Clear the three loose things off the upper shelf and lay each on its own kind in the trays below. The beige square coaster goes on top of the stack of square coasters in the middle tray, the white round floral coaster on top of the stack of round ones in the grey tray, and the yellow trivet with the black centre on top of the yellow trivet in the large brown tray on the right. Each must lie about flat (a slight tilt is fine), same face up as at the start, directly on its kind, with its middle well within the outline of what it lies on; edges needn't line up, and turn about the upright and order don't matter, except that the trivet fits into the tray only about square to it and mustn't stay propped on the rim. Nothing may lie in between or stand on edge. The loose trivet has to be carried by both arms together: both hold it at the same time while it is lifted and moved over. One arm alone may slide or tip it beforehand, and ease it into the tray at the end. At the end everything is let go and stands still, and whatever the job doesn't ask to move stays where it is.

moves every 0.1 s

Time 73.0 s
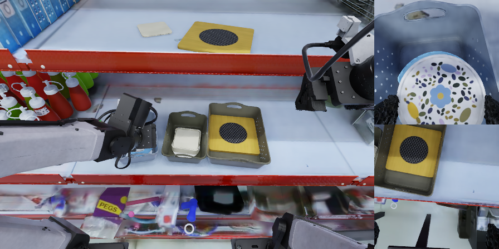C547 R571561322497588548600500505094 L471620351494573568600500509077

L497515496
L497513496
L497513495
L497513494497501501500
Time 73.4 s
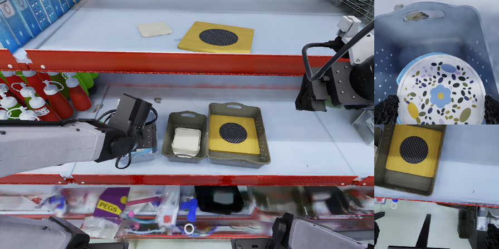C547 R571561322497588548600500505094 L471620351494572569600500509077

L497514494497501501500
L497512495497501500500
L500507497
L502501499
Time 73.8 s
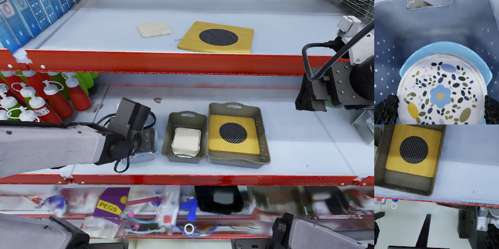C547 R571561322497588548600500505094 L469623350493574567600502509077

L503500500
L503500499
L502501499
hold
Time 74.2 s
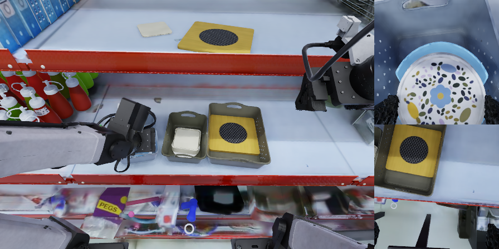C547 R571561322497588548600500505094 L470623350494574567600500508077

L500500499500500500514
L500500500500500500508
hold
hold
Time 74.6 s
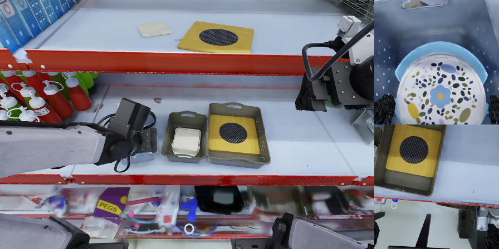C547 R571561322497588548600500505094 L470623350495574567600500508085

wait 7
L500491495
L501482490
L501469482
L502458478501499501500
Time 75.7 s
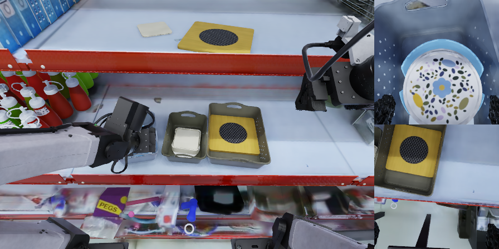C547 R571561322497588548600500505094 L470619347496574568600500506085

L505449470502498501500
L506446464503496502500
L505444459503495503507
L502443459503493503507
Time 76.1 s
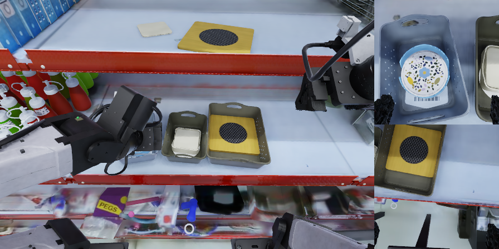C547 R571561322497588548600500505094 L478601338501569572600497501089

L498439468504491504506
L495435475504490505500
L492432484504490505500
L491432488504490506500
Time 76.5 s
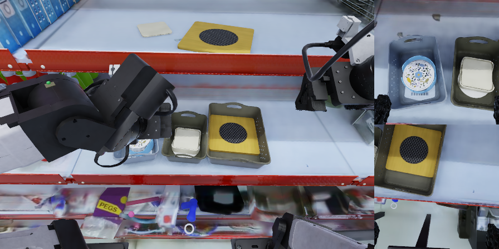C547 R571561322497588548600500505094 L483578332500564576600495503093

L491434492504491507500
L492435493504492507500
L492435496504493507500
L492435499504493508500
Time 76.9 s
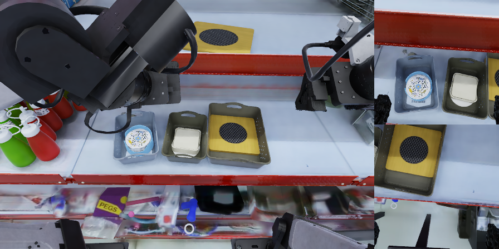C547 R571561322497588548600500505094 L487555332498560580600495506093

L493439508504494508500
L493444516505495508500
L491466526503495509500
L489484534502495509500
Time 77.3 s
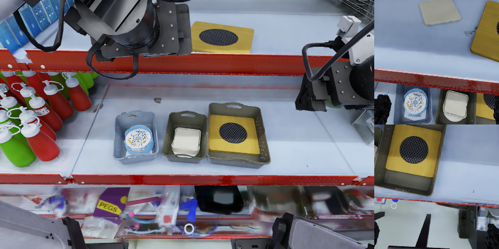C547 R571561322497588548600500505094 L489539339494556583599495510093

L490497536501496509500
L497499539502496506500
L502497541503496502500
L504495538503496500500
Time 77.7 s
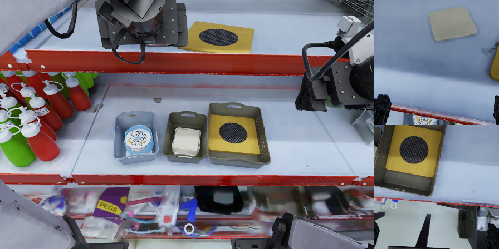C547 R571561322497588548600500505094 L487541352485556581599503517093

L503496540503495499500
L503497541503494499500
L502498537503494499500
L502500537502494499500
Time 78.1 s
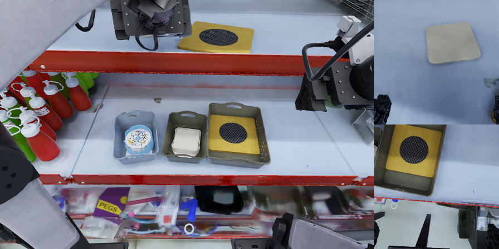C547 R571561322497588548600500505094 L488543365479556580597503523093

L501500536502494499500
L500499535503493499500
L499499523502495500500
L499498518502496500500
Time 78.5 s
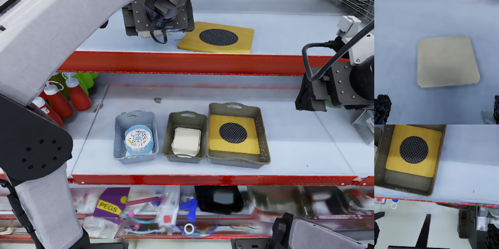C547 R571561322497588548600500505094 L489545374475556579596502528093

L498496516502496500500
L497496517502495500500
L497500516501495501500
L496502512500495501500
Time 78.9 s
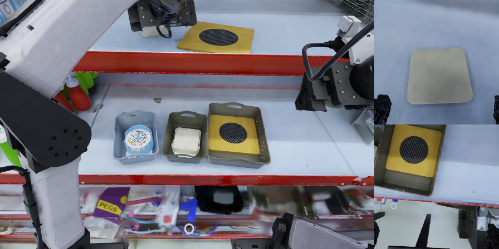C547 R571561322497588548600500505094 L490544380474554580595500531093

L494502508499495502500
L493501507499495502500
L492502506499495502500
L492504506499495502500
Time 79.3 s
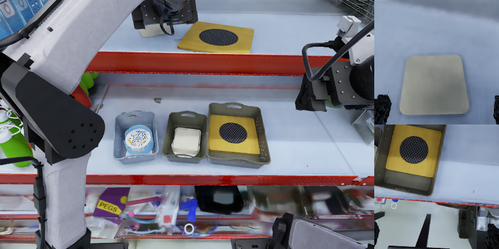C547 R571561322497588548600500505094 L490545383473554580595500532093

L492504504499495502500
L493502502499496502500
L493501499499496502500
L492501498499496502500
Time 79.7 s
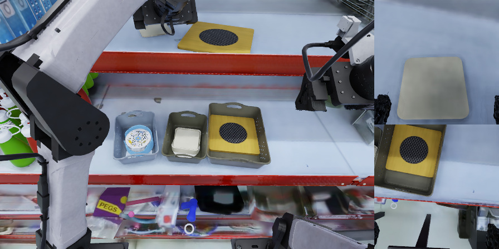C547 R571561322497588548600500505094 L490545384473554579595500533093

L492501498499496502500
L493501499499496502500
L494501499500496502500
L495501499500497501500
